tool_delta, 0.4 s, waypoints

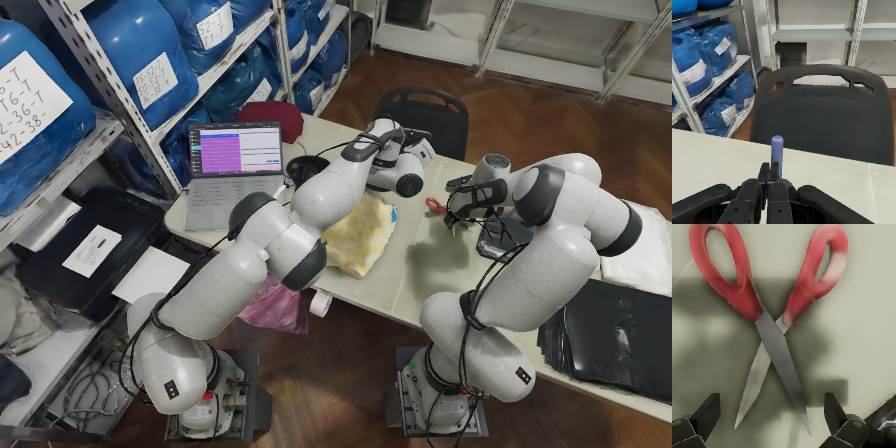R 464 1147 691, 0 100 0, 95 0 32, 89. L 228 921 869, 10 49 87, 99 7 -15, 5. Camera 1164, 1 86 52, 100 -1 0

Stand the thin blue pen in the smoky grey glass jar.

R500500500500500500501 L500518517497509500495
